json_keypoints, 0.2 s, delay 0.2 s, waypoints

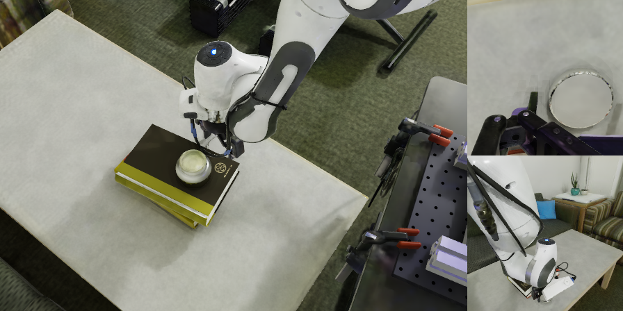R 571 -96 10, -1 0 -100, -94 33 0, 89. Camera 272 433 1001, 22 -45 -86, -90 -44 0
{"arm": {"points": [572.1, -95.3, 129.8, 622.5, -114.0, 9.5, 520.0, -77.8, 10.1]}}

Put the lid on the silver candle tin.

{"arm": {"points": [571.9, -95.6, 131.7, 622.4, -113.7, 11.4, 519.8, -77.2, 12.1]}}
